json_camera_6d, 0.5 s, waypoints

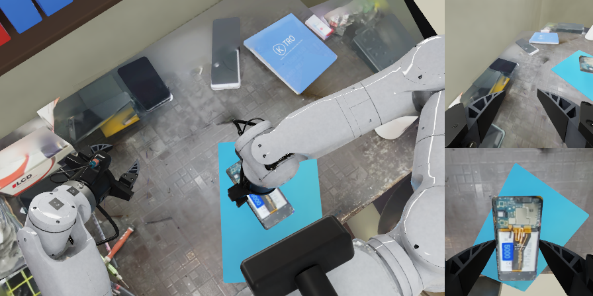R 82 92 1195, 0 30 96, 84 -53 16, 74. L -210 18 1154, 33 -45 83, 86 50 -7, 69. Camera 1249, 0 -29 -96
{"right": {"position": [0.082, 0.092, 1.195], "rotation": [-0.550, -0.797, 0.250, 0.835, -0.526, 0.159], "gripper": 0.074}, "left": {"position": [-0.210, 0.018, 1.154], "rotation": [0.384, -0.737, -0.556, 0.862, 0.503, -0.072], "gripper": 0.069}}

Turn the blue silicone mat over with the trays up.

{"right": {"position": [0.152, -0.025, 1.189], "rotation": [-0.542, -0.805, 0.242, 0.841, -0.519, 0.156], "gripper": 0.063}, "left": {"position": [-0.080, 0.001, 1.201], "rotation": [0.660, -0.497, -0.563, 0.470, 0.858, -0.207], "gripper": 0.053}}
